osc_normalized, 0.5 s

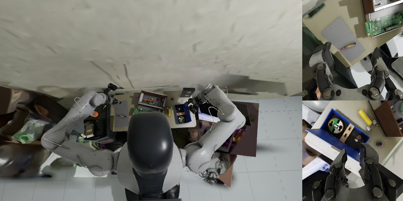R 372 -333 129, -23 50 -84, 73 66 19, 26. L 433 260 206, 21 -36 -91, -51 -83 21, 77. Camera 70 -22 1280, 31 0 -95, -5 -100 -2

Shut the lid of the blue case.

[-0.058, -0.148, -0.001, 0.209, 0.245, -0.465, 0.56, 0.000, 0.000, 0.000, 0.000, 0.000, 0.000, -0.29]
